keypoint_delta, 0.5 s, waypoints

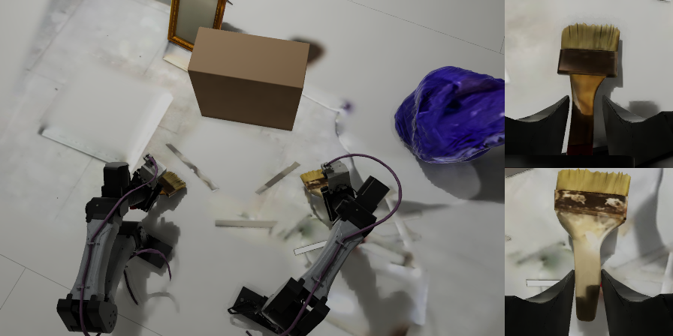R 237 1027 211, -12 85 52, 94 -6 33, 31. L -315 1095 260, 36 81 46, 78 1 -63, 40. Camera 1178, 0 95 30, 100 0 0

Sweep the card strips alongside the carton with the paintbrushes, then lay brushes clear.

R503505493472489486406496477 L502498505473495532536495482
